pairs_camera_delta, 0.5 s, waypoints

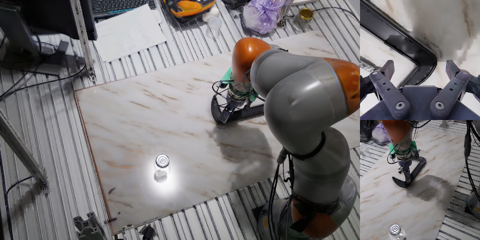R 196 -26 1475, -9 46 88, -56 71 -43, 88. Camera 1339, 9 -45 -89

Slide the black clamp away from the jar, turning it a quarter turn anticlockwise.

position x=+104 y=-70 z=+64 rotation rx=-1.6 ry=+9.7 rz=+17.8 grip=+1
